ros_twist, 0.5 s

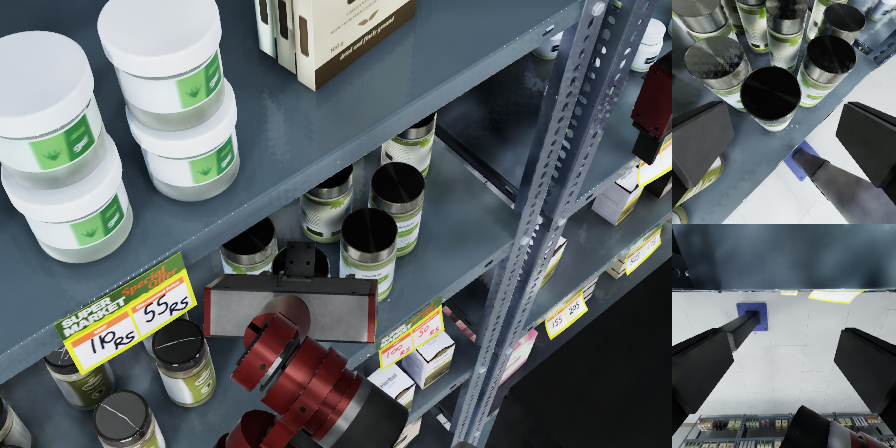R 290 -435 113, 0 -2 -100, 1 -100 2, 78. L 376 60 143, 46 -47 -75, -68 -74 4, 78. Camera 5 318 888, 46 -36 -81, -62 -78 0

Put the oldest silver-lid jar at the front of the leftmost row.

right_twist: {linear: {x: 0.000, y: 0.000, z: 0.000}, angular: {x: 0.00, y: 0.00, z: 0.00}}
right_gripper: {position: 0.077}
left_twist: {linear: {x: -0.105, y: 0.079, z: 0.024}, angular: {x: 0.04, y: -0.01, z: -0.64}}
left_gripper: {position: 0.078}
